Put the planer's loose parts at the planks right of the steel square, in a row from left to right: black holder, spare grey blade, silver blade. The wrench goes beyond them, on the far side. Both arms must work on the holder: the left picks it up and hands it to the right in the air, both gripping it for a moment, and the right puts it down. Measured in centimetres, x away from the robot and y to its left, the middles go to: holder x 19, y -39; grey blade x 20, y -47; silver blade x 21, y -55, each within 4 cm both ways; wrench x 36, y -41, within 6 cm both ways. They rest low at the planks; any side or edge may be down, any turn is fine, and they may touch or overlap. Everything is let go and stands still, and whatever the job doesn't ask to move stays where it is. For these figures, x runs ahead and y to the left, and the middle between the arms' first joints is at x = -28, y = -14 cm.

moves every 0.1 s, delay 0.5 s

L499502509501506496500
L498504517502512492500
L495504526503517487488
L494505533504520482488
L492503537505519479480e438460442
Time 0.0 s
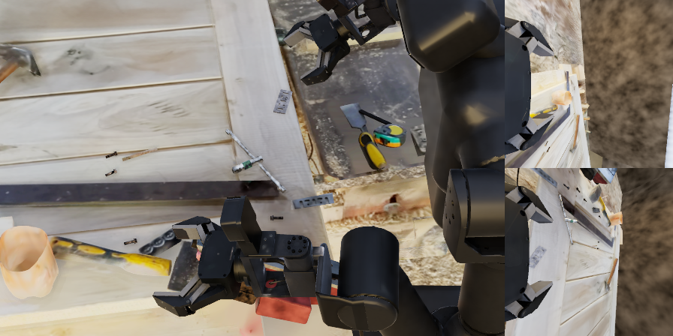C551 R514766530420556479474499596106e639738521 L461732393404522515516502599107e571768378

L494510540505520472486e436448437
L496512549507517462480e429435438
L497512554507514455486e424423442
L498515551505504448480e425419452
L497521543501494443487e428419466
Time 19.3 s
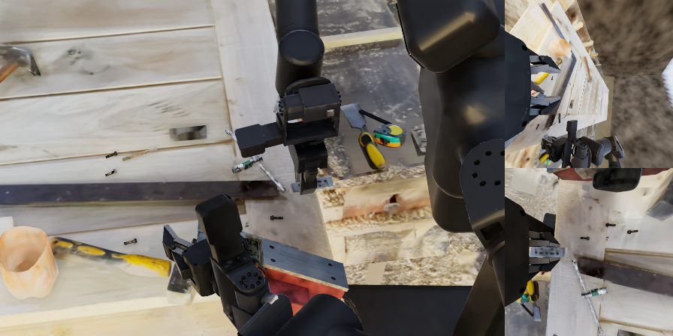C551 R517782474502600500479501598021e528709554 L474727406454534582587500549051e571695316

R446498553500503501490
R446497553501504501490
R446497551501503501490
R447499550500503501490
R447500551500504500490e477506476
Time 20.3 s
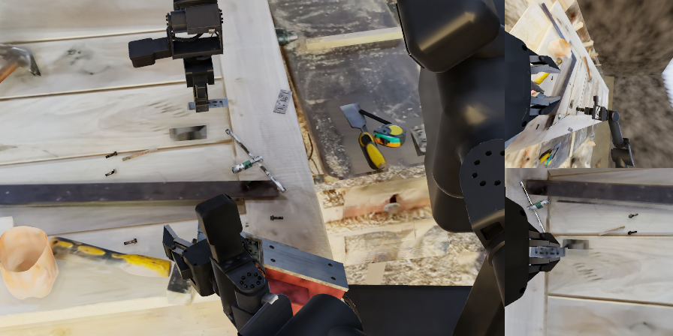C551 R465781526501600501485500599021e527699556 L474727406454534582587500549051e571695316

R500514499
R501508500500501500521
R500504500500501500521
R500501500500500500518
R500500499500500500506
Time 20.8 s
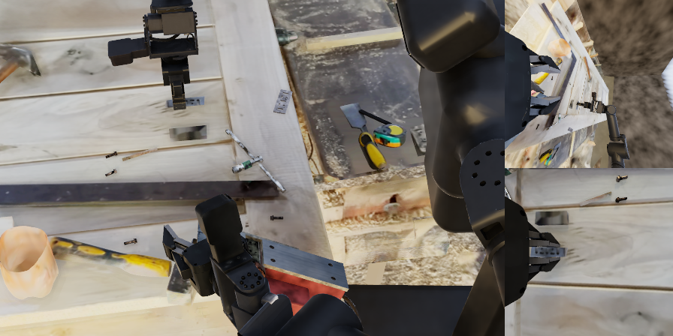C551 R458794532500600500487500599021e521704548 L474727406454534582587500549051e571695316

hold
hold
hold
hold
R500484500
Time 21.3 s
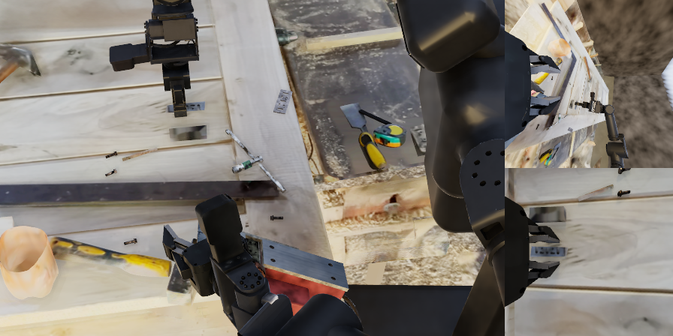C551 R458797533500600500488500599040e521705548 L474727406454534582587500549051e571695316

R501468500
R513454501500490501500
R528450501500480501500
R541467502500472501500
R548486500500469501500
R554497499500467500500e537492531
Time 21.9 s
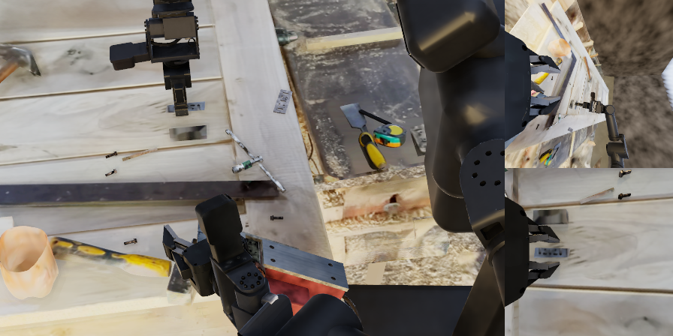C551 R459791532501600500488500599041e524703551 L474727406454534582587500549051e571695316

R555499498499467499500e540489529
R555499499500467500500
R555499499500467500500
R557502499500467499500
R557505499500467499500
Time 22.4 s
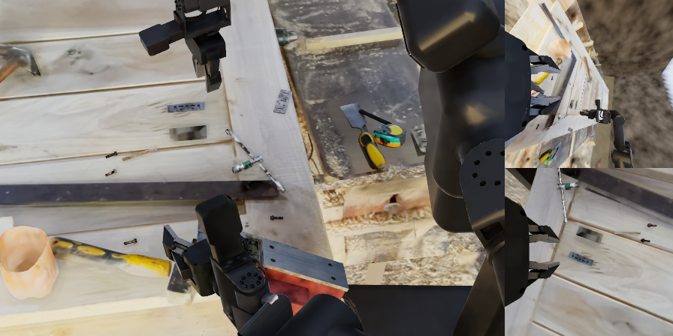C551 R479779533500600500444500583041e537697564 L474727406454534582587500549051e571695316

R544517499500477499500
R531528498500485499500e526510506
R517520499500494498500
R509508500
hold
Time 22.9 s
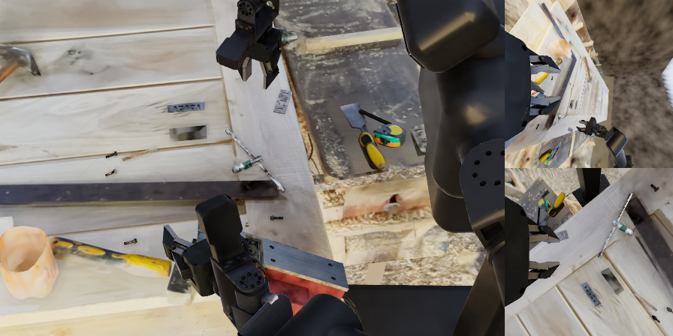C551 R504779533500600501408499539041e558694575 L474727406454534582587500549051e571695316

hold
R502508498
R503516497
R502519498
R503519499500499500500
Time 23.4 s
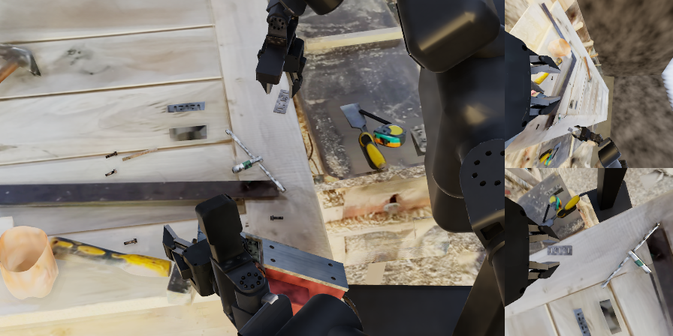C551 R512786532500600501404500527041e566696578 L474727406454534582587500549051e571695316

R502514500
R502509501
R500504501500500500460
R500503500500500499460
R500502500500500500471
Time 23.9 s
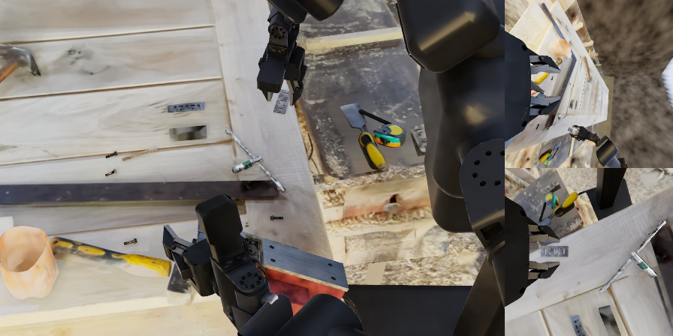C551 R512792531500600500404500526041e564697577 L474727406454534582587500549051e571695316

R500501501500500500475
R500500502500501500475
R500500501500501500475
R500500501
hold
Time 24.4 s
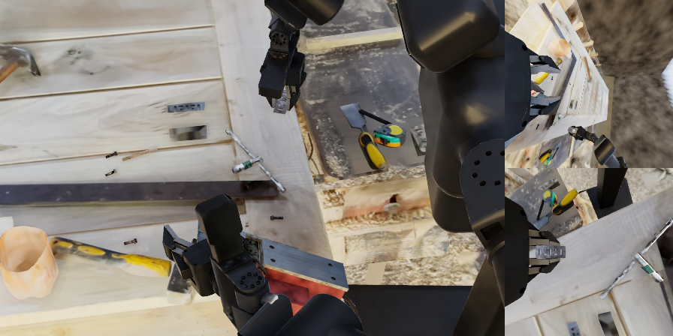C551 R513794531501600500403500526026e563698577 L474727406454534582587500549051e571695316

hold
R499485502
R498470502
R478464506500512501490
R460466512500522502490
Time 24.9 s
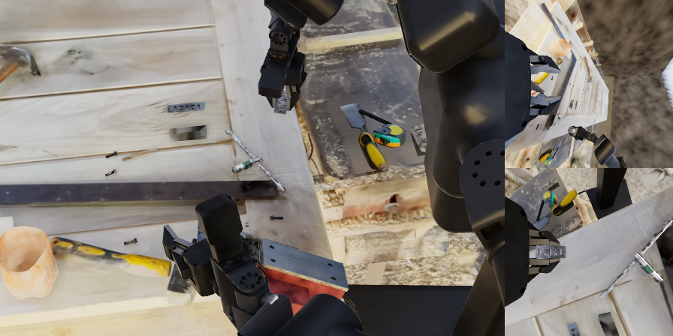C551 R513794531501600500404500526026e563697577 L474727406454534582587500549051e571695316

R443478518501527503490
R442491518501530502490
R443498519501532501490
R444499519500531501490
R445500519499532500490
R446500519500532500490
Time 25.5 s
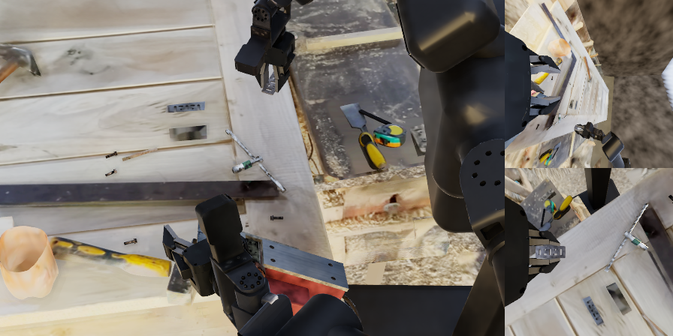C551 R501781536501600500414501551026e558695575 L474727406454534582587500549051e571695316

R446502519500532500490
R447505518499532500490
R462522514500523500490
R477537508500514500490
R492535503500506499490
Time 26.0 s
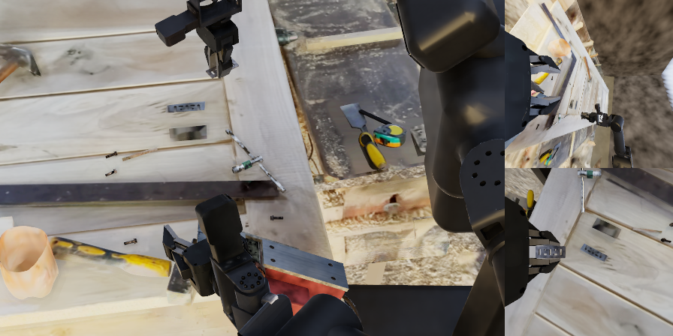C551 R474780546501600501454500589026e538698565 L474727406454534582587500549051e571695316

R499524501
R500515500
R501513500
R500508500500500500519
R500504500500500500519e499495500
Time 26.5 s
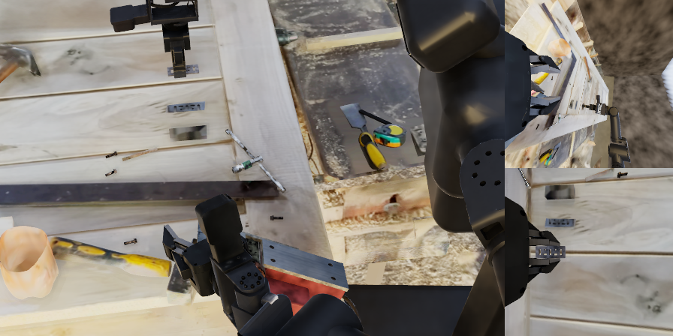C551 R457791552501600500487500599025e523703551 L474727406454534582587500549051e571695316

R499501499500500500517e499494500
R499499503501500500505
hold
hold
hold
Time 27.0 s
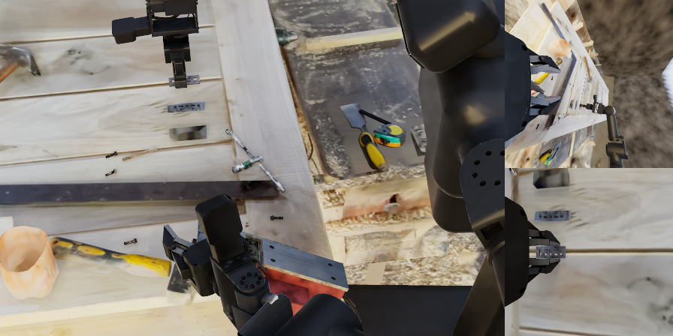C551 R457797552501600499488501599038e522706549 L474727406454534582587500549051e571695316

hold
hold
hold
hold
R500485499
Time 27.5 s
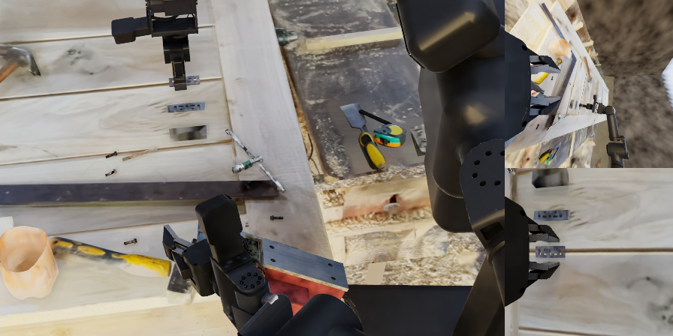C551 R457796553501600500488500599043e522704549 L474727406454534582587500549051e571695316

R500471499
R504454491500498503500
R509447481499496504500
R518459465498493506500
R524476452498492508500
R532493446497491508500e533500527
R533499445497490508500e528500521
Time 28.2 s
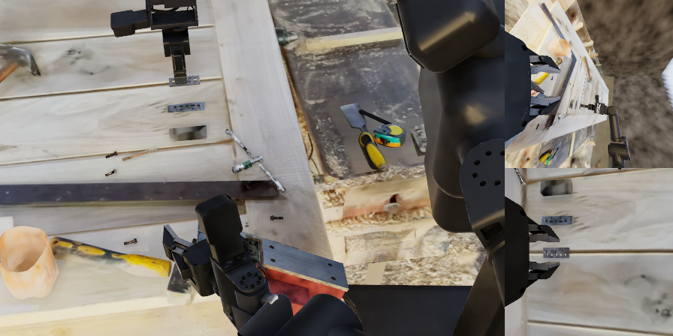C551 R458787551500600500487500599043e525702553 L474727406454534582587500549051e571695316

R535501444498489508496
R535501443498489508500
R535501443498490507495
R534501443497490507500
R534505444497490507500
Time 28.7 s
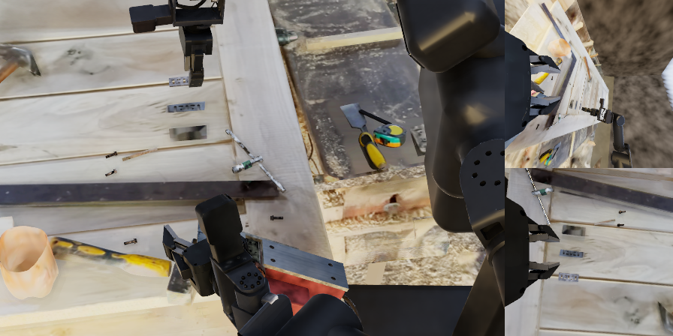C551 R469774527487599495475502597043e537699565 L474727406454534582587500549051e571695316

R533509446498490508500
R524518462498493505500e498523495
R516526478499495502500e500524495
R507518493
R505506496
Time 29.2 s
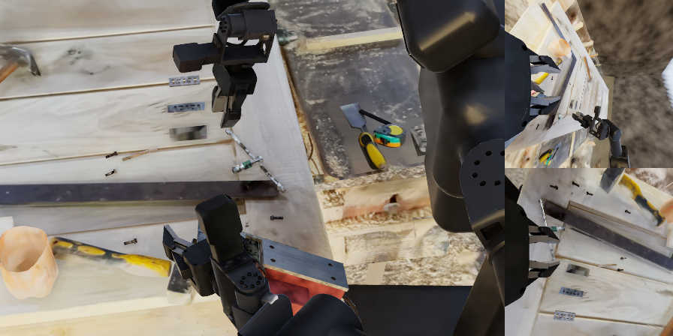C551 R485775499474596487459501591038e543703568 L474727406454534582587500549051e571695316

hold
hold
hold
R500509500500501500500
R501519499
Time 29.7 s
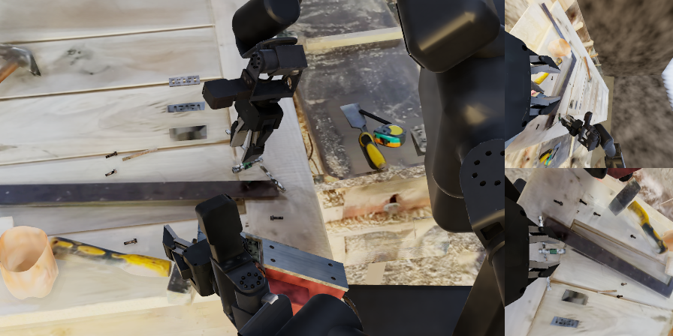C551 R492782488470594484452500588038e543710567 L474727406454534582587500549051e571695316

R503524499
R503523500
R502516501
R502510501
R500505500500501500462
R500503500500501500462
R501502501500500500474
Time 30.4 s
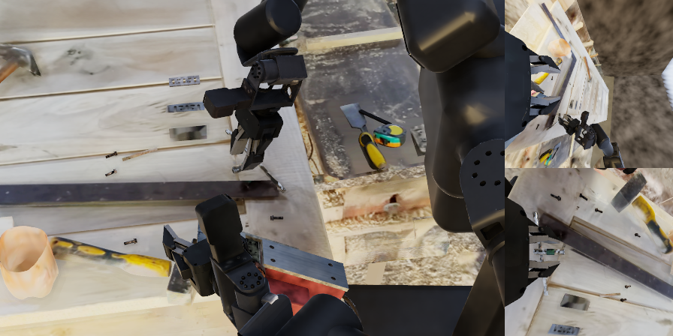C551 R491789488470594484453500588038e543712566 L474727406454534582587500549051e571695316

R501501501501500500486
R501501501501500500486
R501501501500500500486
hold
hold
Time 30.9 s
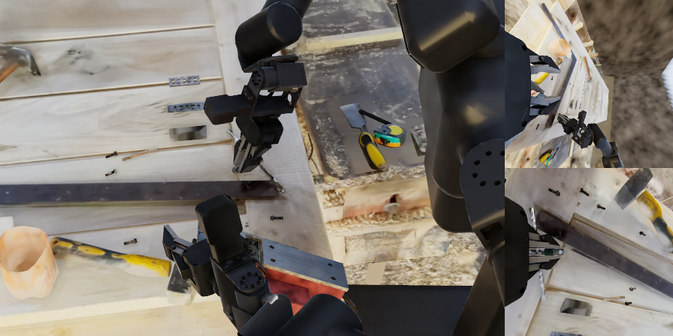C551 R492792487470594484454501589015e543713566 L474727406454534582587500549051e571695316

hold
hold
R500487501
R499472502
R477461507500502501490
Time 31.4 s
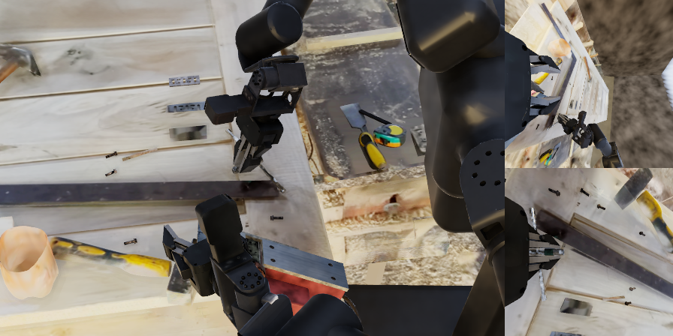C551 R492792487470594484454500589015e543713566 L474727406454534582587500549051e571695316

R458460514500504501490
R441474521500507502490
R436487522500507502490
R435495524500507502490e479505483
R435495523500507501490e477506480
R437497522499508500490
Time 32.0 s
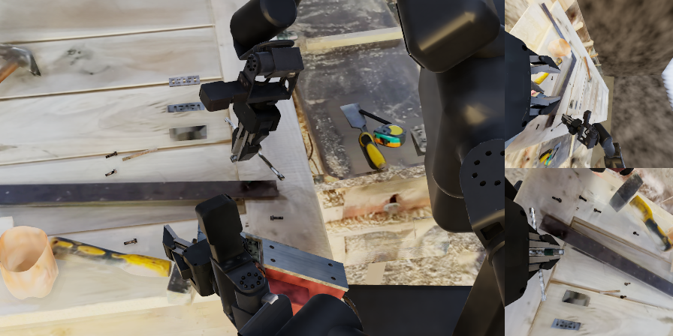C551 R486781491472595485456501590015e541710565 L474727406454534582587500549051e571695316

R437497522499508501490
R436495523499508501490
R437495523500507501490
R438499523500507501490
R438503523500508501490
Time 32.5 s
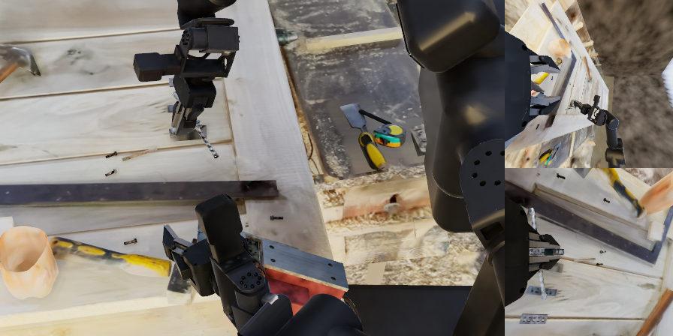C551 R455779503469595489466500594015e530708556 L474727406454534582587500549051e571695316

R458519516500506500490
R477532508501503501490
R493531504
R499522501
R498513499
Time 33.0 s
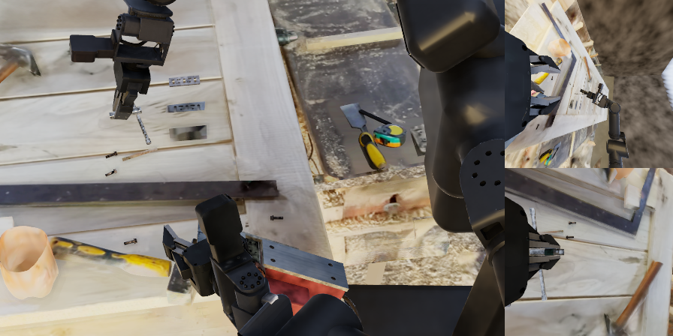C551 R424781515468594492478501598015e516706539 L474727406454534582587500549051e571695316

R499511499
R499506498499500500521
R499502499499500500521
R499500499500500500518
R499499498500500500506
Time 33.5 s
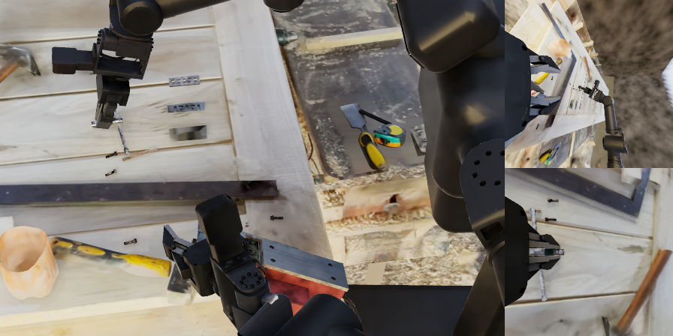C551 R419793518467594494481500598015e510708524 L474727406454534582587500549051e571695316

R499499498
R499499498
hold
hold
hold
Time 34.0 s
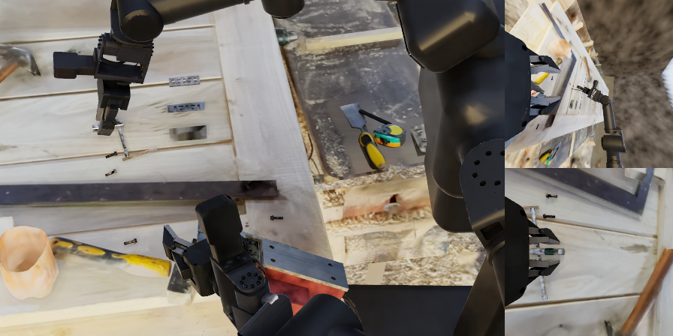C551 R419795518467594494481500598034e510709522 L474727406454534582587500549051e571695316

hold
hold
R500484500
R501469500
R511451502
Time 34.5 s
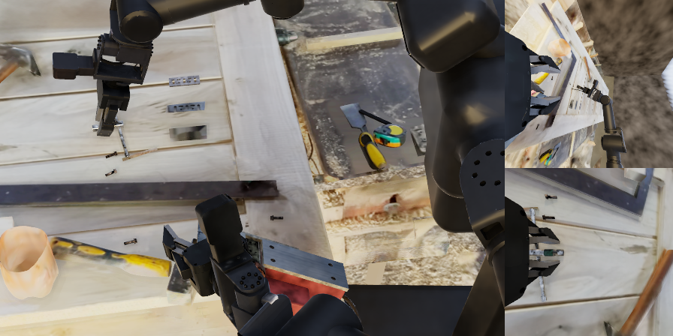C551 R418794517467594493481500598035e510708524 L474727406454534582587500549051e571695316

R524444502
R541451505499499501517
R553463504499499501517
R561475507499499500523e546513555
R561477507499499500515e546510547
R550482504499499500515
R538487505500500501508
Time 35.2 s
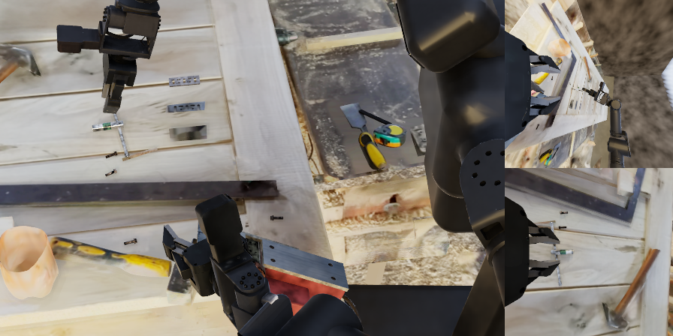C551 R428773518467594494482500598040e518703541 L474727406454534582587500549051e571695316

R520494502500500500505
R507498501
hold
hold
hold
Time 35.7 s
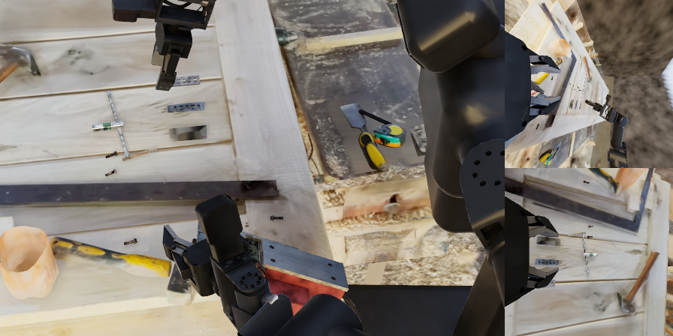C551 R454762521467594493481501598068e535705562 L474727406454534582587500549051e571695316

hold
hold
hold
hold
hold
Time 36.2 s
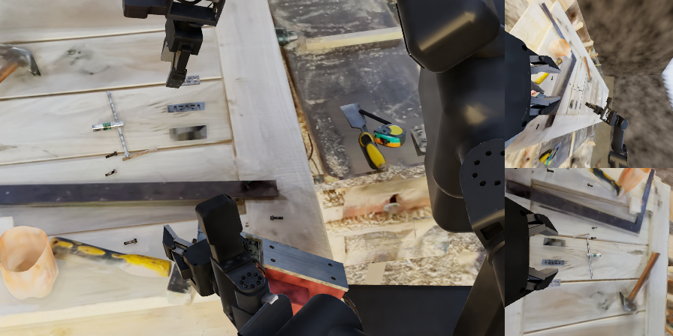C551 R456762521467594493481501598069e538704565 L474727406454534582587500549051e571695316

hold
hold
hold
hold
hold
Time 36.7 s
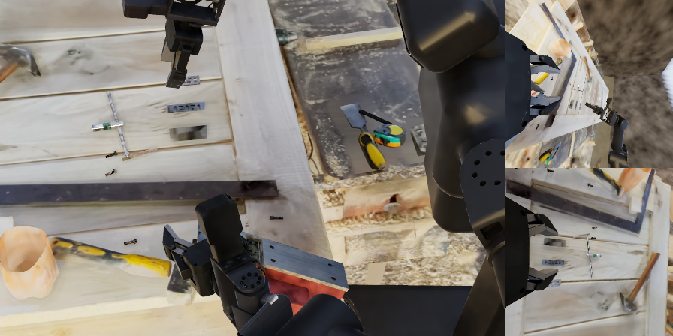C551 R456762521467594493481500598069e538704565 L474727406454534582587500549051e571695316

hold
hold
hold
hold
hold
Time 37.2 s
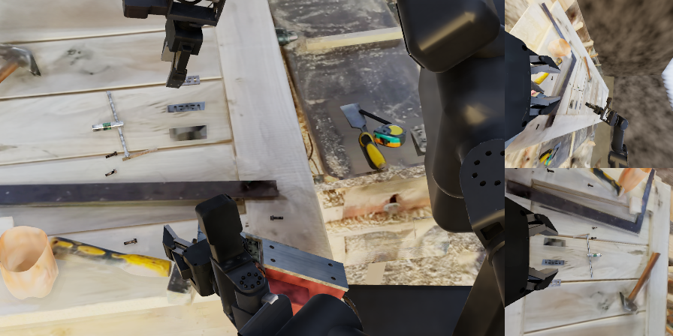C551 R456762521467594493481500598069e538704565 L474727406454534582587500549051e571695316

done
